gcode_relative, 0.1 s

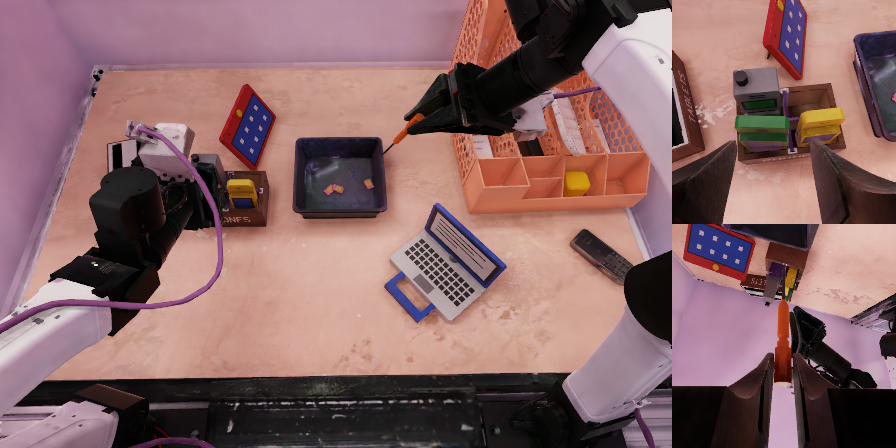R 365 -102 272, 17 52 -84, -97 -7 -24, 13. L 347 228 143, 92 -10 -37, -11 -99 0, 60. Camera -24 18 701, 48 -1 -88, -1 -100 0

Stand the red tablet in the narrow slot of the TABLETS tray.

T1 G91 G1 X0.0 Y0.0 Z0.0 A0.0 B0.0 C0.0 S0.0
T2 G91 G1 X22.7 Y-2.1 Z12.9 A-2.7 B3.4 C-1.5 S44.2
